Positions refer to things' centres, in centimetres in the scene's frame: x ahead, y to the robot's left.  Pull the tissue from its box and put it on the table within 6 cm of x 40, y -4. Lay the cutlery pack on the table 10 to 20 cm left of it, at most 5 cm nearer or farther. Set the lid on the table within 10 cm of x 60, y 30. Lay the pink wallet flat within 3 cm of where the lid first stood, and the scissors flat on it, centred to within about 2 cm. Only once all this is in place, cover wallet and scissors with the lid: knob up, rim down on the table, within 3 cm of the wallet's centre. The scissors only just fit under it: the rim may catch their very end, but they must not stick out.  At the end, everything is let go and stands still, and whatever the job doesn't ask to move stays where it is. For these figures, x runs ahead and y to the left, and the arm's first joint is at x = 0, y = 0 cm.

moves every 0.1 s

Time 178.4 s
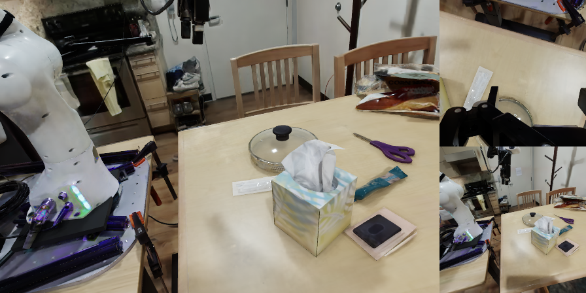C532 R478530409479597492463500593088e381442378

R504514495500502499500
R508527490500503498500
R512540486501505497500
R510535486500505497500
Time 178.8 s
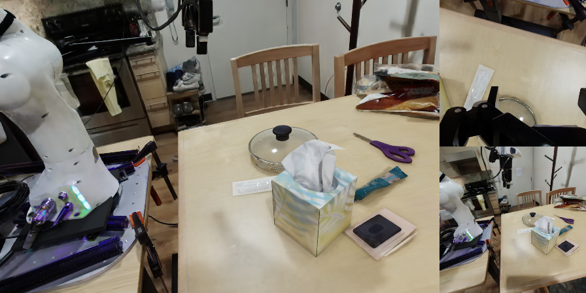C532 R479537407480598493465500594088e382442378

R511536484500505497500
R512537483500505496500
R514541482500506495500
R511533484500505496500
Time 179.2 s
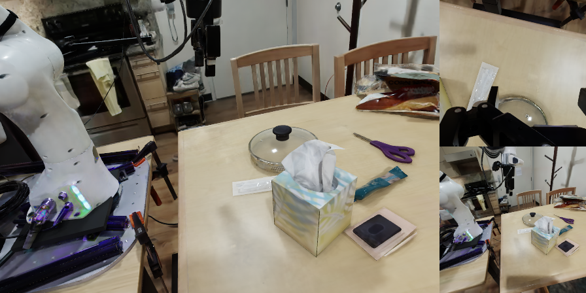C532 R483549404483598495469499595088e385441379

R511535484499506496500
R512536483499506496500
R514541482499507495500
R511533484499506496500
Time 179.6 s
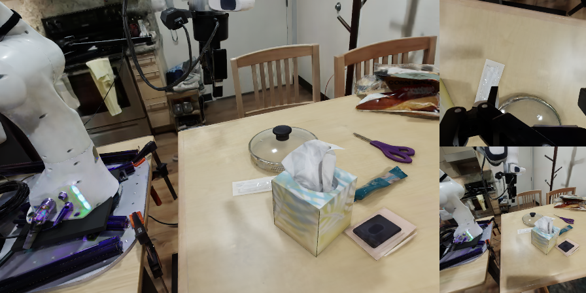C532 R486559400486599496474500596088e390441380

R511535484499506497500
R513536483500506496500
R514541481500507496500
R511534484499506497500
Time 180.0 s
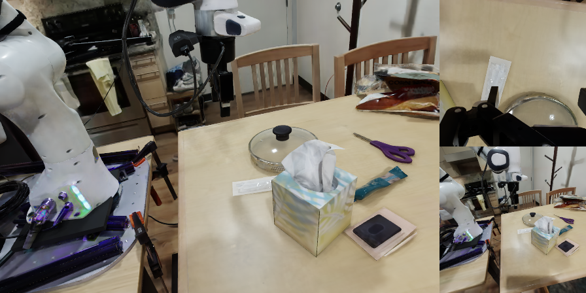C532 R489570396489599498478500598088e397440381

R511536484499505497500
R513537484499506496500
R515542482499506496500
R511534484499506497500
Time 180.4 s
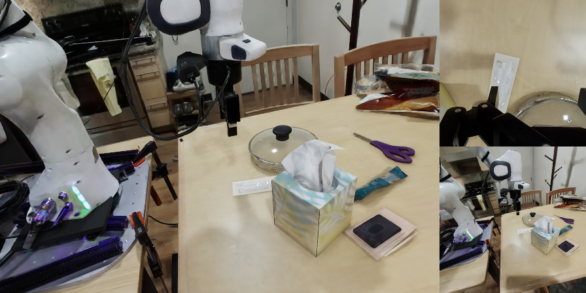C532 R492581392492600499483500599088e406441382

R512536483499506497500
R513538483499506496500
R514541482500506496500
R511535484500506497500
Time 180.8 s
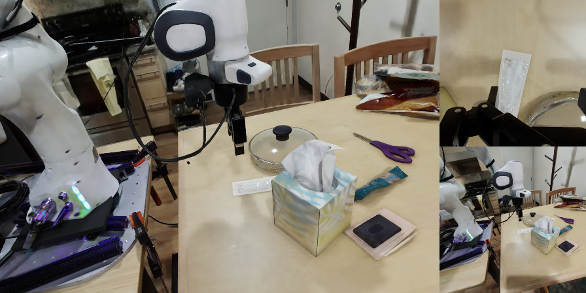C532 R495592388496600499487500599088e417443382

R510532486500505498500
R510527489500505498500
R511523491500504497500
R511520492501504498500
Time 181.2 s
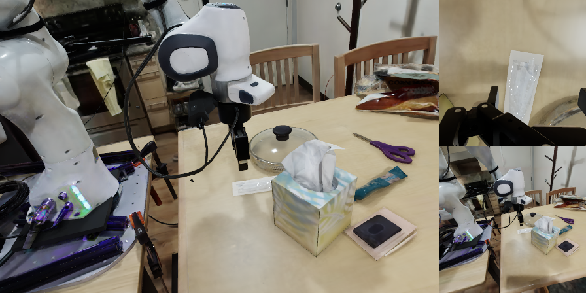C532 R496600385498600499490501600088e425446383

R511517493501504498500
R511514493501504498500
R510511494501503498500
R509510494
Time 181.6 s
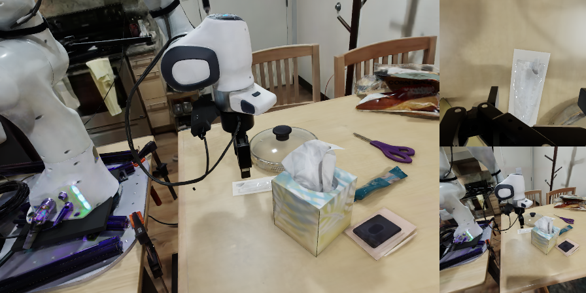C532 R497604384499600499493501600088e430448383

R509509495
R509509495
R508508496501501499500
R507505496
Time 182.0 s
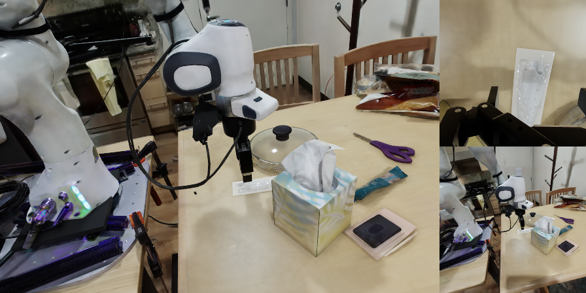C532 R498607383499600499495501600088e433449383

R506503497
R506501498
R506500499
R506500499
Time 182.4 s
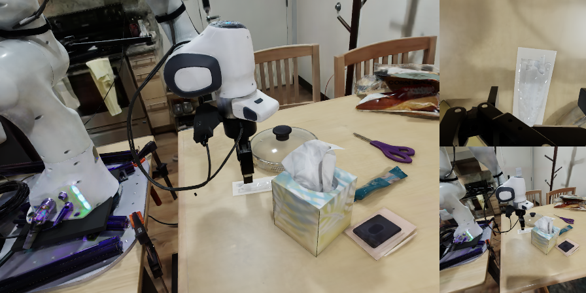C532 R499607382500600500495500600088e434449383

R505500499
R503501499
hold
hold
